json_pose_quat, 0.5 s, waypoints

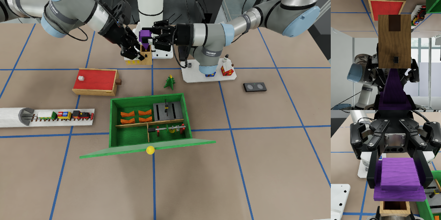R 330 -44 246, 0 65 -76, 100 -1 -1, 45. L 331 -23 333, 0 -100 -1, 100 0 0, 46. Camera 804 7 707, -41 7 -91, 6 100 5
{"right": {"position": [0.330, -0.044, 0.246], "rotation": [0.244, -0.667, -0.661, -0.242], "gripper": 0.045}, "left": {"position": [0.331, -0.023, 0.333], "rotation": [0.497, 0.503, 0.502, -0.498], "gripper": 0.046}}

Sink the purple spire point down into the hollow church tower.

{"right": {"gripper": 0.005}, "left": {"position": [0.330, -0.024, 0.309], "rotation": [0.497, 0.501, 0.502, -0.499], "gripper": 0.007}}
